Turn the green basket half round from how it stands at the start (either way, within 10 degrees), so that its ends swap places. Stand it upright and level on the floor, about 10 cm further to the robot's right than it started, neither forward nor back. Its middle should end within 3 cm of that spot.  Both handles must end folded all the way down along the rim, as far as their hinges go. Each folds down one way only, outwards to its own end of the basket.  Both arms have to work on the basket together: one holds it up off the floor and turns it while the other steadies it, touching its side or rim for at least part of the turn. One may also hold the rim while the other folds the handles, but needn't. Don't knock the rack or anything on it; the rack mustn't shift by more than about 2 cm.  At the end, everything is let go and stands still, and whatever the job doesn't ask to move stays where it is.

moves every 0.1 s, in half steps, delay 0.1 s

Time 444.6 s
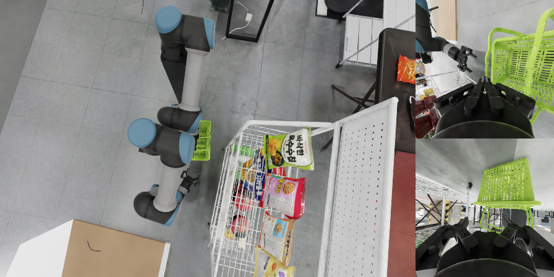C580 R467908262550527582414506550085 L470883302498577437502563577002

L500508489
L501506491498500501499
L501506491
L502506493
L502506495497500499499
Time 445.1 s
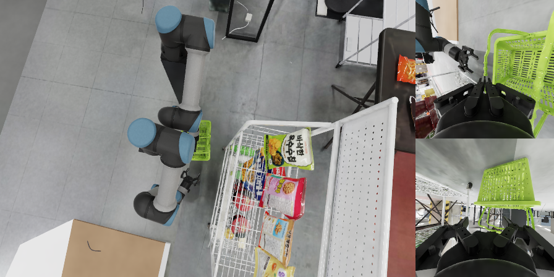C580 R467908262550527582414506550085 L469884299498576435502565576002

L502506495
L502506495
L500504496
L501504497498500501499
L501504497
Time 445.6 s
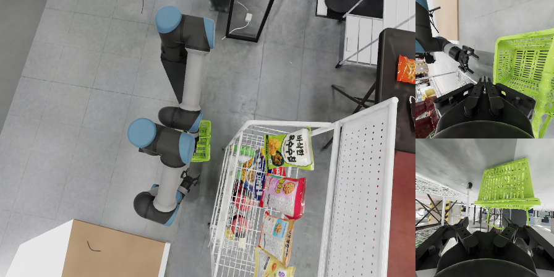C580 R467908262550527582414506550085 L469885297498575434502566575002

L501504497
L501504497
L503504497
L503504497497498499499
L503504497
